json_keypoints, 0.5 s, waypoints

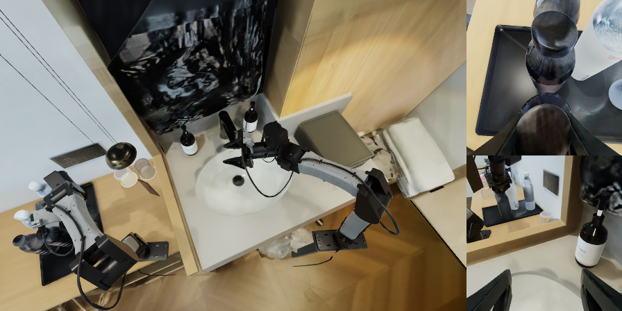R 279 44 176, 6 97 -22, 100 -6 -1, 60. L 90 617 69, -26 57 -78, 89 45 3, 35. Camera -102 46 889, 46 -3 -89, -6 -100 0
{"right": {"points": [272.6, -72.3, 202.9, 239.6, 46.8, 176.3, 319.4, 42.0, 175.7]}, "left": {"points": [120.9, 549.2, 162.4, 114.1, 629.9, 69.7, 65.3, 605.0, 67.9]}}

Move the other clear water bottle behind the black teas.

{"right": {"points": [272.6, -72.3, 203.0, 239.6, 46.8, 176.4, 319.4, 42.0, 175.8]}, "left": {"points": [120.4, 548.5, 161.9, 124.8, 635.5, 70.1, 53.3, 599.1, 67.3]}}
